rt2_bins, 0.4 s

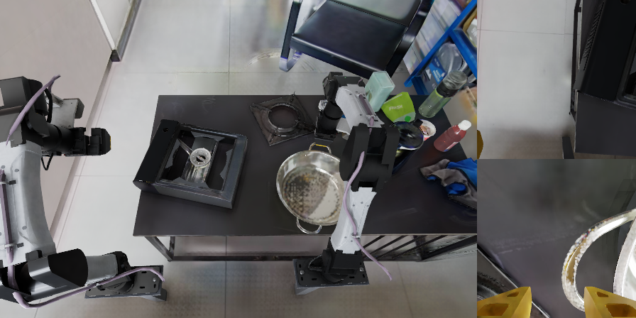R 417 -331 106, 0 0 -100, -97 26 0, 31. L 275 348 314, 46 0 -89, 2 -100 1, 94. Camera -124 -13 889, 51 -3 -86, -5 -100 1

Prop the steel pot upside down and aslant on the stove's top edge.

0 128 127 120 128 128 129 173 128 128 128 128 128 128 0
